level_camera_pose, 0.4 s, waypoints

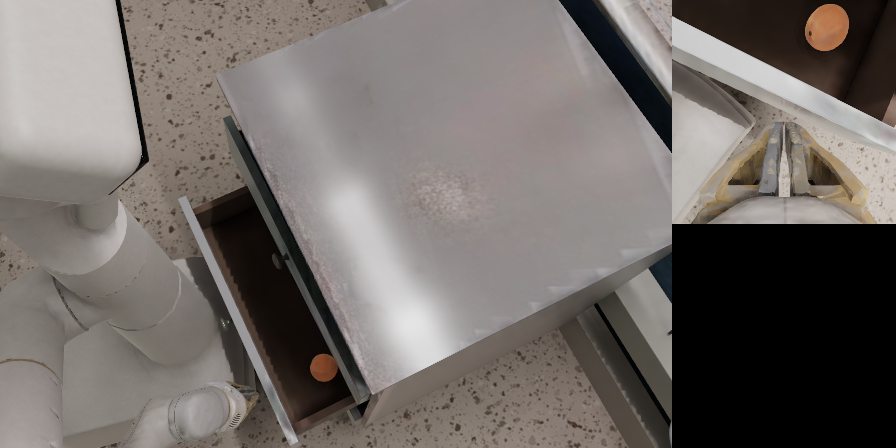R -169 1399 159, 38 89 25, 77 -15 -62, 0. Camera 1003, 0 94 35, 100 0 0
R458850290538589525577485438000

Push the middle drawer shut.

R463850292537589526577485438000
